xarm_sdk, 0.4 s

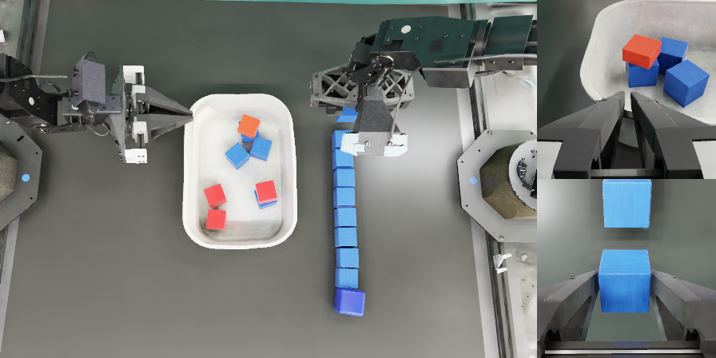R 119 -162 64, 0 0 -100, -2 100 0, 29. L 97 118 75, 10 -97 -24, -99 -11 1, 0. Camera -137 -4 677, 21 -3 -98, 1 -100 4
right.set_servo_cartesian([119.0, -161.7, 63.5, -179.8, 0.2, -178.6])
right.set_gripper_position(437)
left.set_servo_cartesian([96.9, 117.8, 75.3, 178.5, -76.2, -82.3])
left.set_gripper_position(0)

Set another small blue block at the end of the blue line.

right.set_servo_cartesian([117.9, -163.7, 53.1, -179.3, 0.0, -179.4])
right.set_gripper_position(263)
left.set_servo_cartesian([94.1, 117.7, 69.8, 178.2, -75.0, -82.5])
